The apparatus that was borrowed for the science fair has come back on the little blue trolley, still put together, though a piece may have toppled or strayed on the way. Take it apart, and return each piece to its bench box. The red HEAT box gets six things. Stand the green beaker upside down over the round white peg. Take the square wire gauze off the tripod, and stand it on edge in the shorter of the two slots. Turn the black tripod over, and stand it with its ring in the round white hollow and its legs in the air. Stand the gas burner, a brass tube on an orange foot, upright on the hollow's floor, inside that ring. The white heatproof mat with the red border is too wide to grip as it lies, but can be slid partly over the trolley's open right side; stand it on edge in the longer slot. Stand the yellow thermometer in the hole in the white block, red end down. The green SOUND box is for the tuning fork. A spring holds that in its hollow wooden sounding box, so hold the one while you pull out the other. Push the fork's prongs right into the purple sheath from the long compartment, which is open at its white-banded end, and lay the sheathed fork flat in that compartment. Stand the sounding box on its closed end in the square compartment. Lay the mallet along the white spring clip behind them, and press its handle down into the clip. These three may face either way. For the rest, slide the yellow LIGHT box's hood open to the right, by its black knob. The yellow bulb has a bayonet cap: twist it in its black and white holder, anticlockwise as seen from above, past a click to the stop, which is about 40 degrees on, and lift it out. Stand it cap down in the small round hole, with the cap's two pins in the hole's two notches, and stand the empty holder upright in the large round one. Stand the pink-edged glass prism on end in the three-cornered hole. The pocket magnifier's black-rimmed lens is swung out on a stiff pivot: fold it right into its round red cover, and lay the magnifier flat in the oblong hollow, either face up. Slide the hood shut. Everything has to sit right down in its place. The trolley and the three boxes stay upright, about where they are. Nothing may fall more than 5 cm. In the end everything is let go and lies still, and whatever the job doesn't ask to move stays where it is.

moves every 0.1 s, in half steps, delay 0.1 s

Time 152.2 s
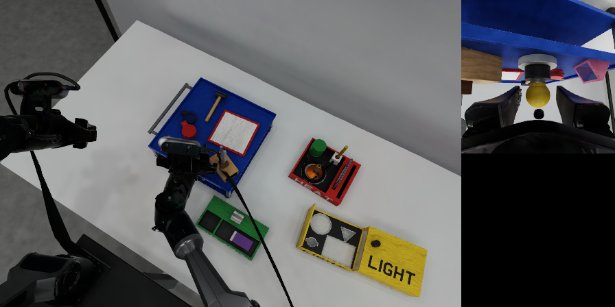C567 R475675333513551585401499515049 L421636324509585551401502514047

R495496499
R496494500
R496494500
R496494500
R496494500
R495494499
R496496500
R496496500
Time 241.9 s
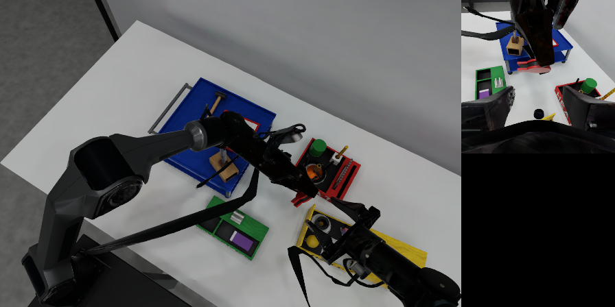C567 R548658286447551567576493565067 L542659298579544456473588540051

L518512494493498500490
L518512494493500500490
L516510495
L511504496
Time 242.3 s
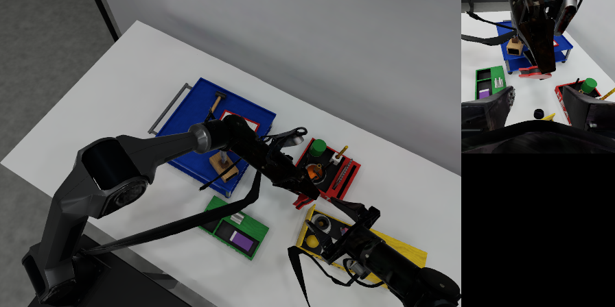C567 R548658286447551567576493565067 L543662297579543456472589537051

L509500495
L509496495
L509496495
L509498495
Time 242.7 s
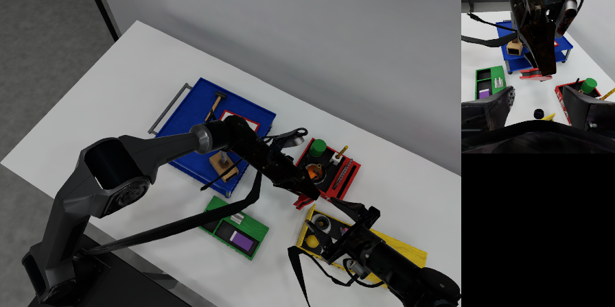C567 R548658286447551567576493565067 L544662297579543456472589537051

L507498496
L502500496
hold
hold
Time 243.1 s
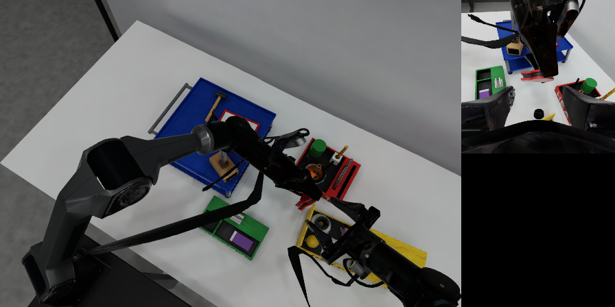C567 R548658286447551567576493565067 L545662297579542455473589536051

hold
R492508514
R486514524497500499500
R485516530
R490508531
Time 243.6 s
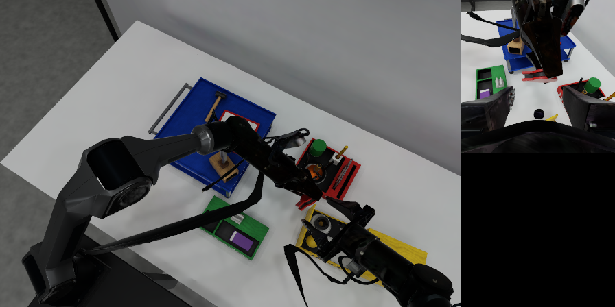C567 R546660288446553566575494566067 L545662297579542455473589536051

R495504526
R495502524
R496502521501502497500
R496500521
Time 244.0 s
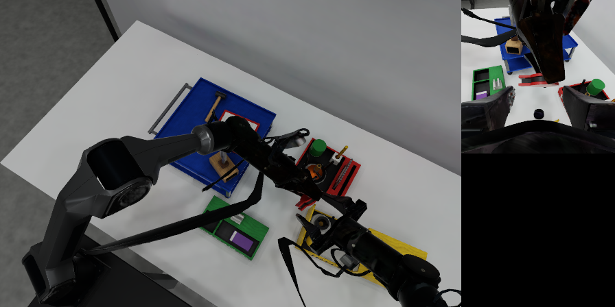C567 R544663291447553566575494566067 L545662297579542455473589536051

R497498518503500498500
R499496510
R502492503
R501490502
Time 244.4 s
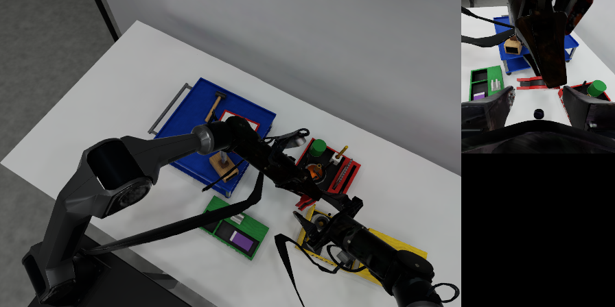C567 R543664292447554566575494566067 L545662297579542455473589536051

R503492501
R501492502
R501492502
R501492502
R503492501502500499460
R503492501502500499460
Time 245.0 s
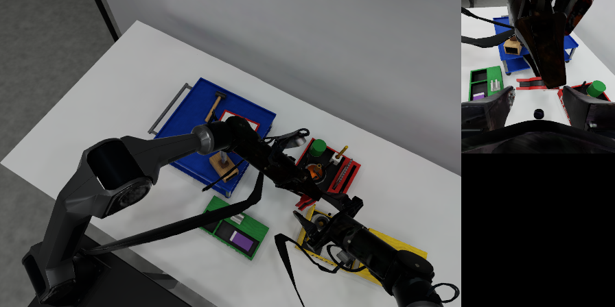C567 R543663292447553566575493566060 L545662297579542455473589536051

R500492500502500499460
R500492500502500499466
R500494500502500499480
hold
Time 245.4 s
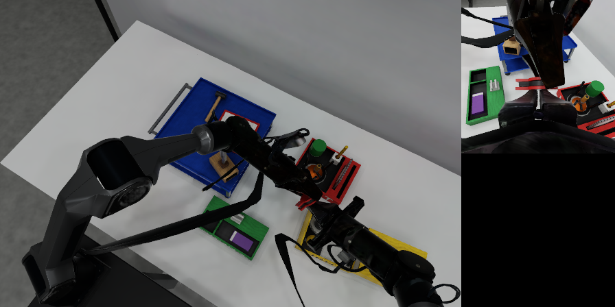C567 R544663292447553566575493566001 L545662297579542455473589536051

hold
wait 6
R498498501500500500540
R498498501500500500540
R498500501500500500540
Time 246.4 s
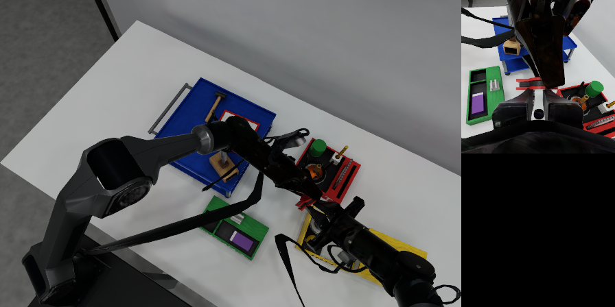C567 R544663292448553566575492566021 L545662297579542455473589536051

R498500501500500500537
R498500501498500501523
R498500501498500501509
hold
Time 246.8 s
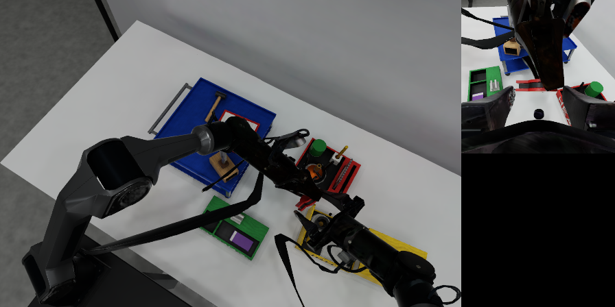C567 R544662292448553566575492566067 L545662296579542455473589536051

hold
hold
R508496486
R515490475497498502500
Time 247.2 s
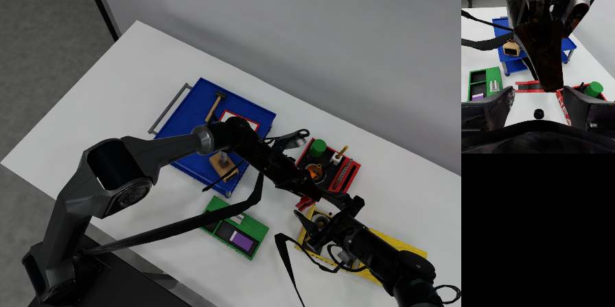C567 R544662292448553566575492566068 L545662296579542455473589536051

R515488470
R522486462
R524484458
R519490473
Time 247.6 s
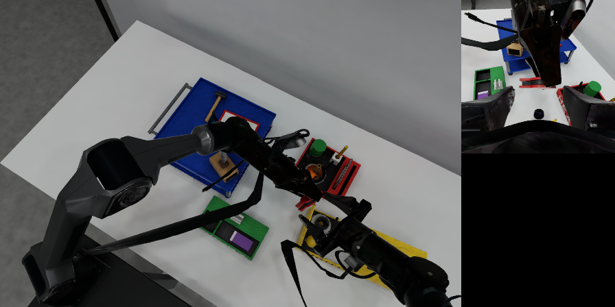C567 R546659289446553566574493567068 L545662296579542455473589536051

R510500489499502498500
R505506497
R503508498
R505508497
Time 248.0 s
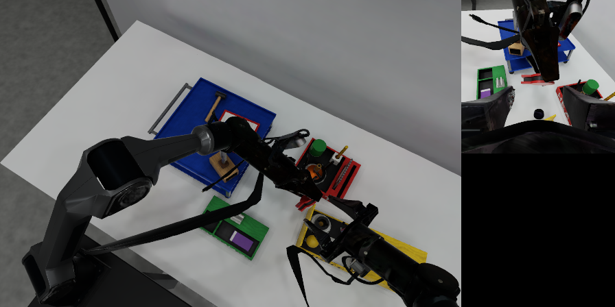C567 R547657287446553566574493567068 L545662296579542455473589536051

R503508498
R503508498
R503508498
R503506498
R503504498
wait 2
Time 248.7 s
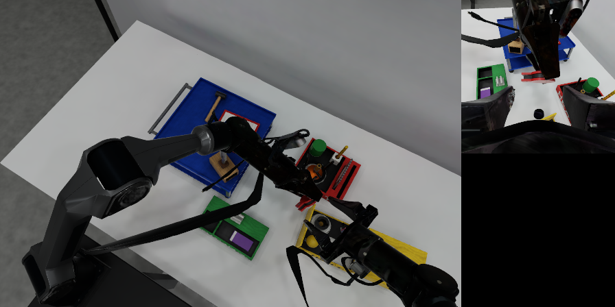C567 R548658286447554566575493566068 L545662296579542455473589536051

hold
hold
L470500497490494506490
L442502492479490512490
L448500491481492511490
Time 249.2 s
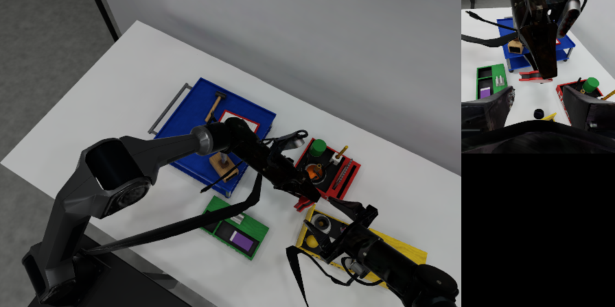C567 R548658286447554566575493566068 L542663295578543454471590533051

L441494490479488512490
L432492486475486512490
L434492483475488512490
R479500496500496512500 L437492483475488512490
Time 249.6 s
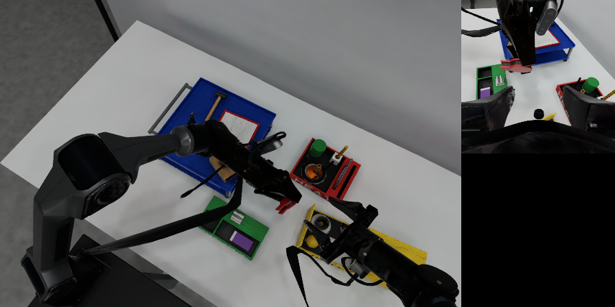C567 R548658286447554566575493566068 L532664294578544455461590520051

R458500492500492523500 L434492483475486512490
R438500490499488533500 L454492485481490507490
R430502487497486539500 L478492490488496503490
R446504490498488529500 L493490492
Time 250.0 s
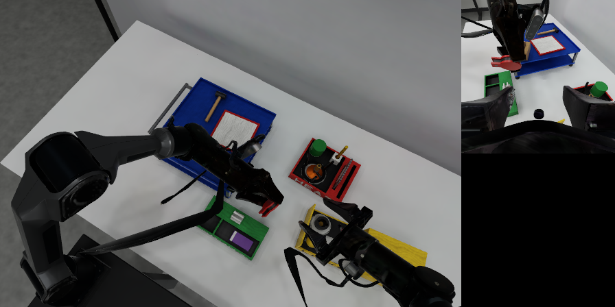C567 R543657286440547565574501567068 L523663293578544456455589508051

R450504490499488526500 L498490492
R454504492498490524500 L498492492
R456504491498490524500 L497492495
R460502491497490523500 L497494495
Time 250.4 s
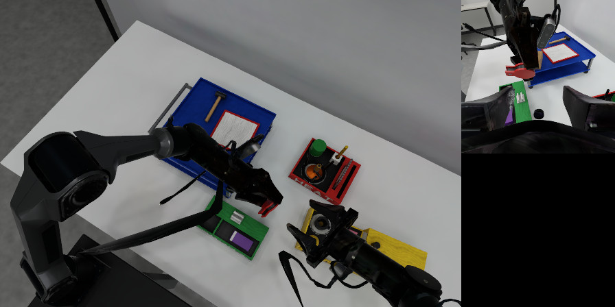C567 R537658284432539562570510570068 L522663292579543455455589507051

R470502492497492515500 L498496497
R473502493498494513500
R473504493498494513500
R471504494497492515500
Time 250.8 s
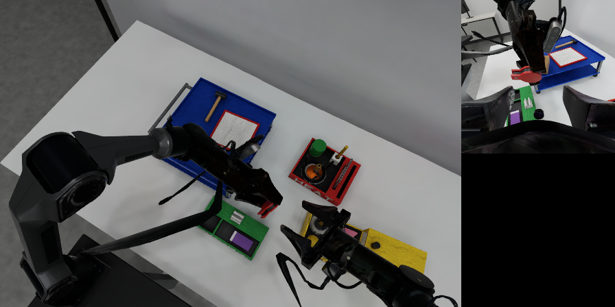C567 R533657284428534561568515572068 L522662292579542455455589506051

R470504492498492517500
R471502494497492515500
R478502494498494513500
R484502496498496508500
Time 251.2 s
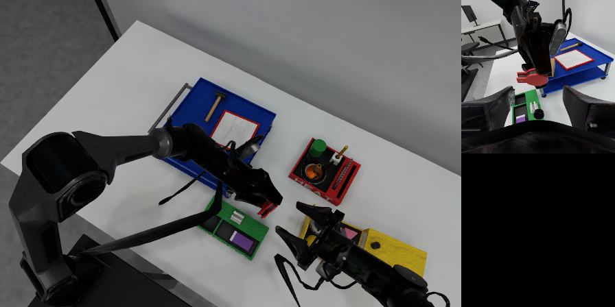C567 R530657283425530559565520573068 L522662292579542455455589506051

R488504495499496505500
R488504495499496505500
R488504495498496504500
R488504495498496504500
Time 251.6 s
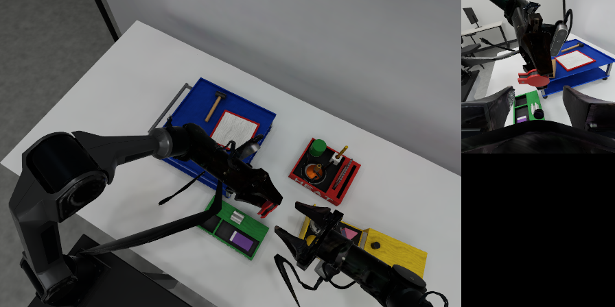C567 R530657283425529559565520573068 L522662292579542455455589506051

R491504496
R494502497
R496502498
hold
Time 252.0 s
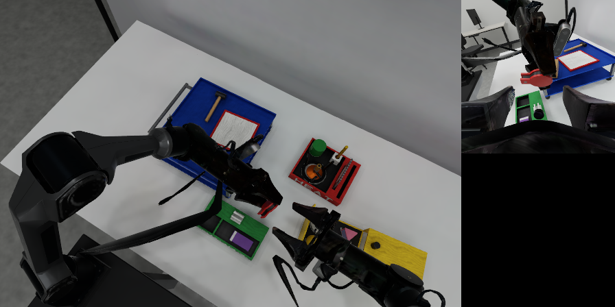C567 R529658283423528558564521574068 L522662292579542455455589506051

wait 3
R489504513
R482508524501502497500
R480508530
R491504528503504494500
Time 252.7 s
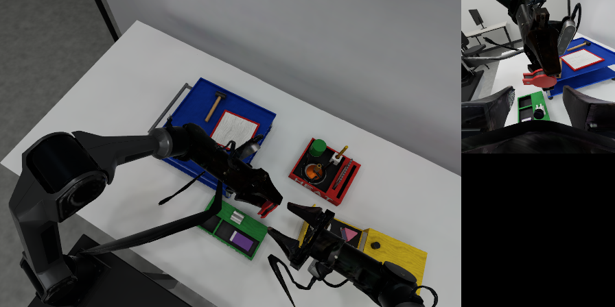C567 R526659284422528556563523575068 L522662292579542455455589506051

R495504526502504496500
R495504524502504496500
R492502523
R492502523502504496500
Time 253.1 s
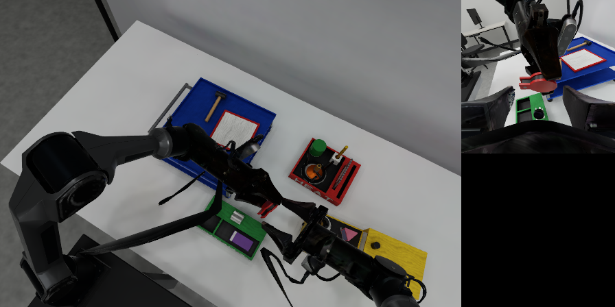C567 R523660286423529557563523574068 L522662292579542455455589506051

R498500520
R500500512503502498500
R499498503503500501500
hold
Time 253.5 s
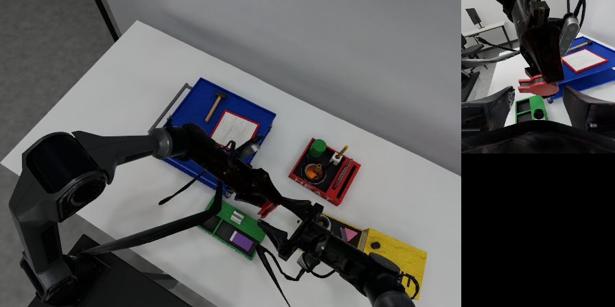C567 R522661287423529557563523574068 L522662292579542455455589506051

hold
hold
hold
hold
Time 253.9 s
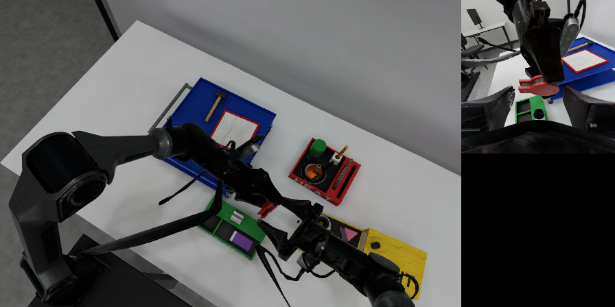C567 R521661287423528557563523574068 L522662292579542455455589506051

R501498502500500500460
R501500502500500500460
R501500502500500500460
R500500500500500500460
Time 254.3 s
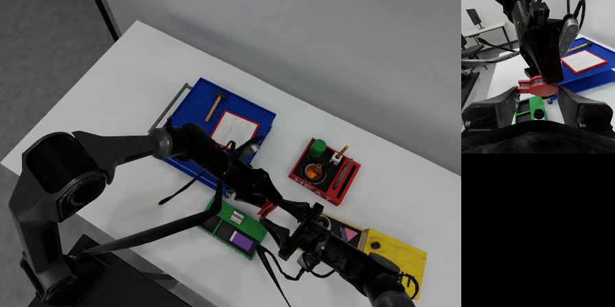C567 R522661288423528557563522574053 L522662292579542455455589506051

R500500500500500500460
R500500500500500500460
hold
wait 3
L500500500500498500514
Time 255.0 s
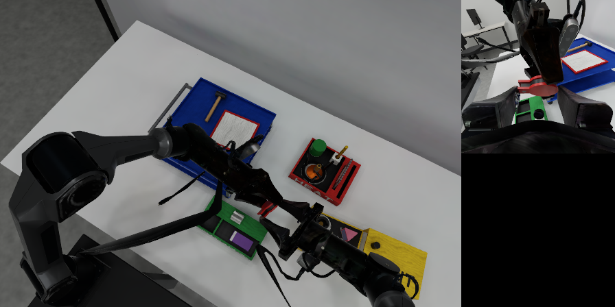C567 R522661288423528557563522574053 L522662292579542455455589506051

L500500500500498500512
L500500500500500500509
hold
L500504500
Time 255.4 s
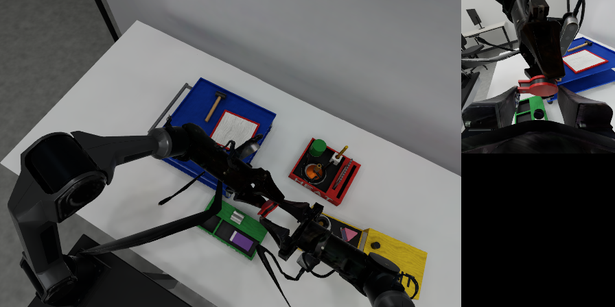C567 R522661288423528557563523574053 L522662292579542455456589505062

hold
R506502499505500488490 L483498507
R513506495509500476490 L467492515504504502500
R521512492515502461490 L454484520
R525516488517500453490 L447478524
R528518488517500450490 L464482514498500501500
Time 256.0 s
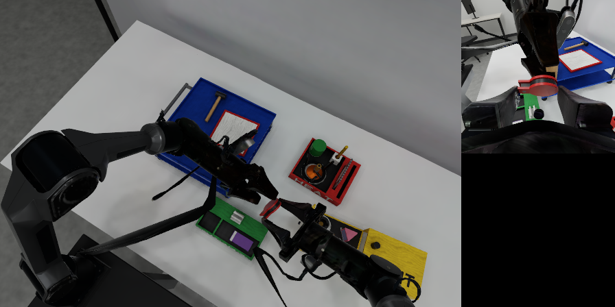C567 R523662287427534559566511575053 L518660295578543455455589507062

R530520487516498449490 L482488506
R533522485514498448490 L495494499
R535522484514496448490 L497498495
R538522485513494446490 L497498495
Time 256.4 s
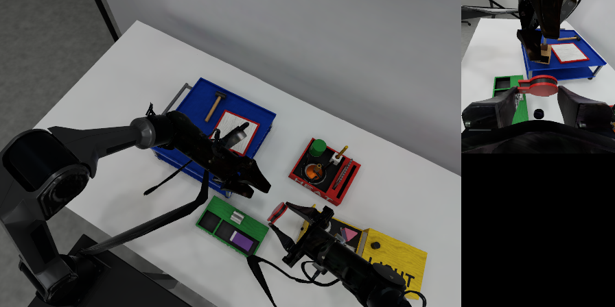C567 R528664285437547562565488575053 L515658297579543456455589506062

R538522485511494447490 L497498495
R538522485511494447490 L497498495
R539524484510492446490 L498500497
R542524485508490447490
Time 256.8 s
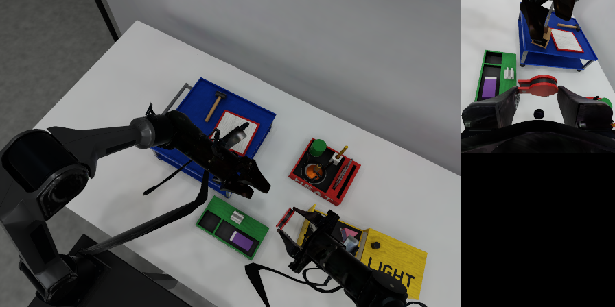C567 R533668283449558563556467576053 L514658297579543456455589506062

R544524484507490445490
R546522483506490446490
R546522483506490446490
R548522483503488445490
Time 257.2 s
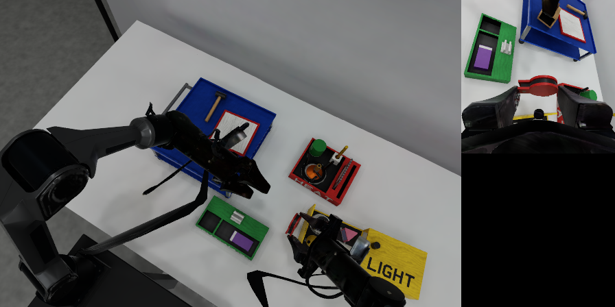C567 R539672281463568563541451577053 L514658297579543455455589506062

R548522483503486445490
R547518484501484446490
R543518482501482446490
R541518483499480447490
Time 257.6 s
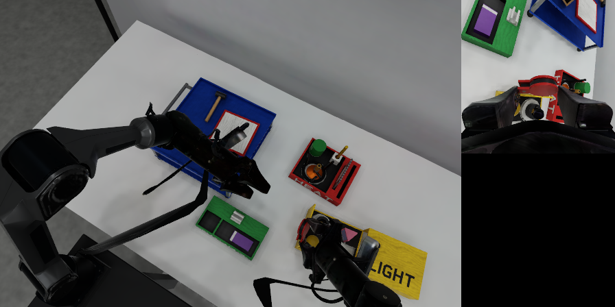C567 R545675278477575562520442579053 L514658297579543455455589506062

R540518481498478448490
R541516483496480449490
R539516484496478449490
R539516484496476449490
